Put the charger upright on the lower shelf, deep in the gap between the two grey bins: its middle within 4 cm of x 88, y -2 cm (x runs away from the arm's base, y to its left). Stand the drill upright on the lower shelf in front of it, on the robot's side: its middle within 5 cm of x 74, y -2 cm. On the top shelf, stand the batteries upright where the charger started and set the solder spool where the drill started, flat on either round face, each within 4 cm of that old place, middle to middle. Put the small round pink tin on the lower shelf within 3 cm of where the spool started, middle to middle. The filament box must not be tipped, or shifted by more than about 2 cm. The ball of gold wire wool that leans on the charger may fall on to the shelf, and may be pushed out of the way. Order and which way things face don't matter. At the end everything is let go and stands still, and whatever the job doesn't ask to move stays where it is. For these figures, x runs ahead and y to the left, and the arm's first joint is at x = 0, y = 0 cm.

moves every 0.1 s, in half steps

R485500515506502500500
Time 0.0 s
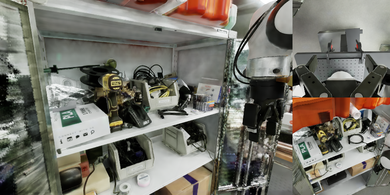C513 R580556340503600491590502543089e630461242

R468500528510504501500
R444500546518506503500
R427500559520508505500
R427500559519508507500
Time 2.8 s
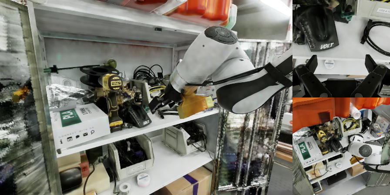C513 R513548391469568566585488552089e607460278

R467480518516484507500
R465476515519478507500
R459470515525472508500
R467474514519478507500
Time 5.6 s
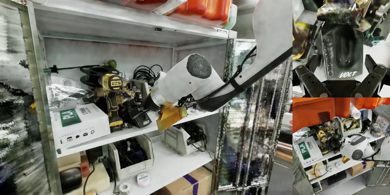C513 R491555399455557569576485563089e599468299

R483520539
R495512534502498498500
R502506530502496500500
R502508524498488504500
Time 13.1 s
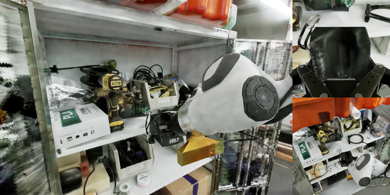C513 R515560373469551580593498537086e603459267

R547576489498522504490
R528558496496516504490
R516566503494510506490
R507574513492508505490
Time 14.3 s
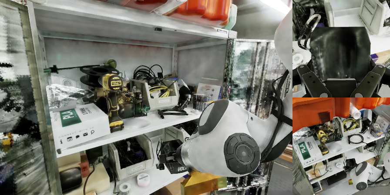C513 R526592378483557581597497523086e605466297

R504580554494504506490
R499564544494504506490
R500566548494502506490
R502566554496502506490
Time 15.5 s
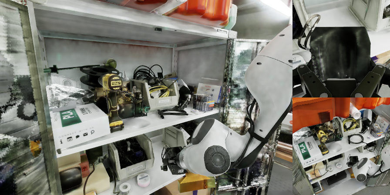C513 R535615403489558581599499515086e608485323

R506554577500498502490
R503548560
R499552562
R495554566496494502490
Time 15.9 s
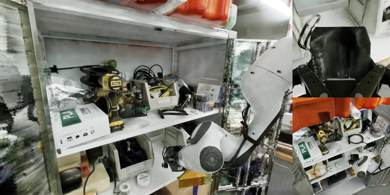C513 R537619414490557582599499513086e609492329

R492556578496494502490
R491550562496494502490
R485552565496490502490
R477554566496488502490
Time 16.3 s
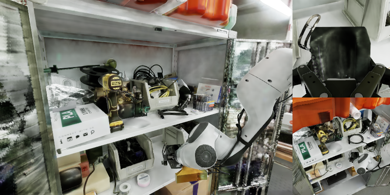C513 R538624424490556582599499513086e610499334

R472554578496486502490
R475548560496488502490
R467550564494486502490
R459550565494484502490
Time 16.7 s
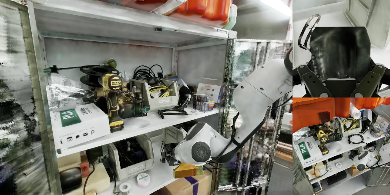C513 R537627435488557581599499515086e610508338

R450550576494480500490
R457544559496482500490
R455548563496482500490
R451550565496482500490
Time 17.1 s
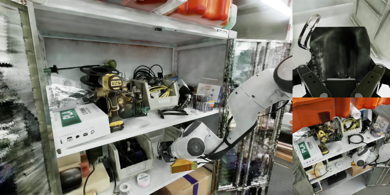C513 R533630444484557580598499520086e609516341

R449550570496480500490
R458546555496484500490
R460548549494486500490
R461546541494486500490
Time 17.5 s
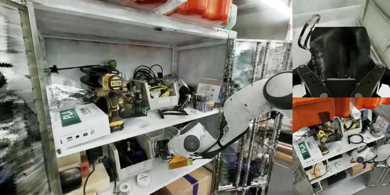C513 R528633455479558579597499526086e605528343

R461542539496486500490
R466538530496488502490
R470540522496490502490
R475542514498490500490
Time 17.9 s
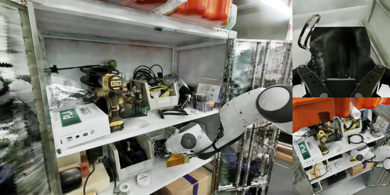C513 R526635460477559578596500528086e603536343

R475542510498490500490
R478536504498492500490
R480536501498492500490
R480536501498492500490
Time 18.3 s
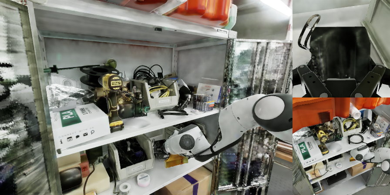C513 R525637463477559578596499529086e601542343

R480536499498492500490
R482538499498494502490
R482534495498494502490
R482528493498492500490
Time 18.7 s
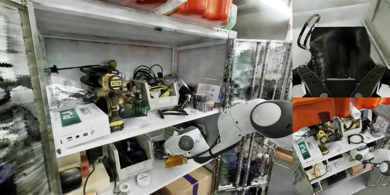C513 R525640464477558578596499529086e600547342

R483524489498492500490
R483522487498492500490
R483520487498492500490
R485520485498492500490
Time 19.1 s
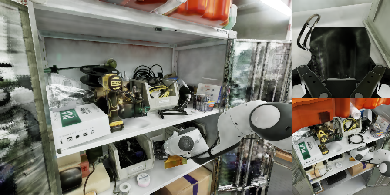C513 R524640464476559577595499530086e599548342

R487520487498494500490
R493516491
R496514494
R499514492
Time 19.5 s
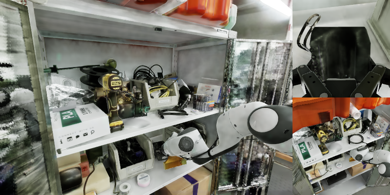C513 R522641464474558577595499532086e598550341

R501514492
R503514492
R503514492
R503512492498500500514
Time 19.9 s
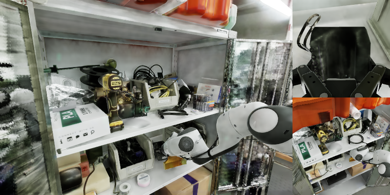C513 R522641464474558577595500533086e598550341

R503510492
R503508492
R502504494
R510486477
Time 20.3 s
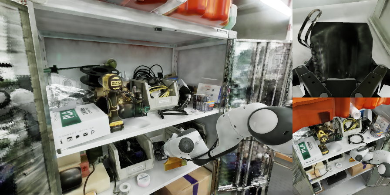C513 R522642463474559576594500533089e598550341

R517480455
R527470428
R537462409
R536460420
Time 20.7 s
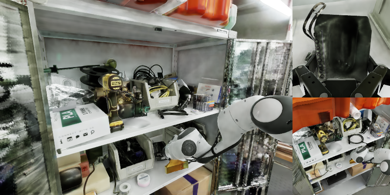C513 R523643456473559576594500533089e600541342

R539454413
R539446409
R532446424
R530446416504504500500
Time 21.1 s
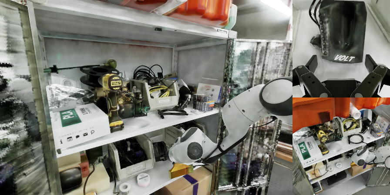C513 R527642446474561575594500533089e605529343

R531446408506506500500
R530448398508506501500
R528448390510506503500
R528446388510506503500
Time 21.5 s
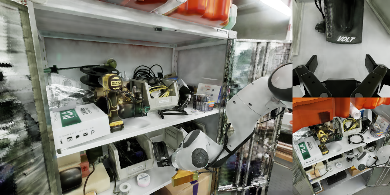C513 R529642433476561575595500530089e608520342

R530444388512504503500
R526444416510502503500
R522438417512502503500
R518432415512502503500
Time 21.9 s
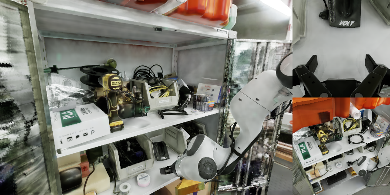C513 R532641421478561576596500528089e609512339

R515428405512502505500
R512432423512500505500
R505412412514498505481
R497392400514498505481e497386438
